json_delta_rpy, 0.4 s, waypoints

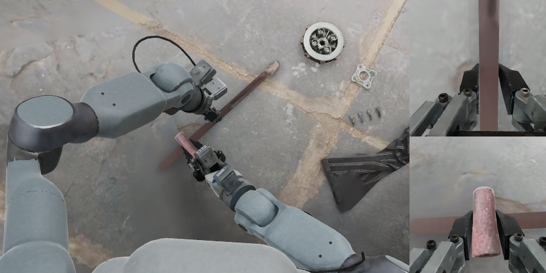R 368 69 38, 59 58 -57, 71 -71 1, 26. L 454 -3 16, 1 -36 -93, -67 -69 26, 20. Camera 104 8 1442, 20 1 -98, 6 -100 0

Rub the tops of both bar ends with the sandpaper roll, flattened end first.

{"right": {"position": {"x": -25.2, "y": 18.5, "z": -4.0}, "rotation": {"roll": 0.1, "pitch": 0.5, "yaw": 1.1}, "grip": 0.00}, "left": {"position": {"x": -0.2, "y": 4.0, "z": -2.0}, "rotation": {"roll": 0.7, "pitch": -0.2, "yaw": -0.4}, "grip": 0.00}}
